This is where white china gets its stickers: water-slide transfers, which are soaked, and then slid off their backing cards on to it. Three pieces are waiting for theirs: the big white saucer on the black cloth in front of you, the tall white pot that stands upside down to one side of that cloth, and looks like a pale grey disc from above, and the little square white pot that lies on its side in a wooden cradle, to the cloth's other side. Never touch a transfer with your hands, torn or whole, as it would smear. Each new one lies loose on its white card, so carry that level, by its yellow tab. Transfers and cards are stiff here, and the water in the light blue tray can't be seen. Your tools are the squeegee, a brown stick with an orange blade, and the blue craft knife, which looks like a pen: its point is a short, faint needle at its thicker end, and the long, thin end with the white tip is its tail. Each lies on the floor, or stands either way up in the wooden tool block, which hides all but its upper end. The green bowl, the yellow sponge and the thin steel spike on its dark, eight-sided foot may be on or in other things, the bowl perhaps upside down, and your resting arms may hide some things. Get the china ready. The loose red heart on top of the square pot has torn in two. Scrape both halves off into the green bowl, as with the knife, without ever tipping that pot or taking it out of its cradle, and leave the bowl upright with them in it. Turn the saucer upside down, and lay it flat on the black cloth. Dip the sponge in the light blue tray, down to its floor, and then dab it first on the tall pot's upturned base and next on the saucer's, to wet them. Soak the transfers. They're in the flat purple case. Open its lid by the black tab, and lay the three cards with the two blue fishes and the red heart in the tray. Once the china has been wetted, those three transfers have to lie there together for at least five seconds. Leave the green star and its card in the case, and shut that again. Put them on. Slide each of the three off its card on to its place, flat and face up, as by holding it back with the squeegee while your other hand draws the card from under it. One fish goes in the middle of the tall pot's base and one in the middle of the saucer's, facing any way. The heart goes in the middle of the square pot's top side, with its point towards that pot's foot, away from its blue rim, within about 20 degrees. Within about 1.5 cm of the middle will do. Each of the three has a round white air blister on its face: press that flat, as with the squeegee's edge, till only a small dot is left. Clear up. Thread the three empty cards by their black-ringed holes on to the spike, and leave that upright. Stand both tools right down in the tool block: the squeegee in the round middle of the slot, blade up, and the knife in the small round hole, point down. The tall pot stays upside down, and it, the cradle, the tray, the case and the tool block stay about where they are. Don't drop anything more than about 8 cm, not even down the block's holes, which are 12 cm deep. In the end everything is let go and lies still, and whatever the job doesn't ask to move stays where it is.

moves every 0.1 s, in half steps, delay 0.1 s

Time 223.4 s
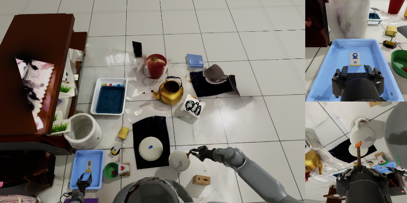C561 R559796323442576530454500411012e642697230 L376879302495561579600499507054e385753201

L498512508
L498510512
L497512510
L497510510
L498510508
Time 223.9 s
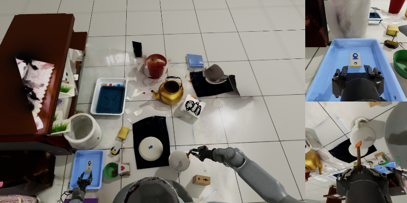C561 R559796323442576530454500411012e642697230 L376882305495561579600499507054e387755203

L498506504499500502480
L499504502499500502480
L500502500500502500486
L500500500500502500491
L498502499500500500491
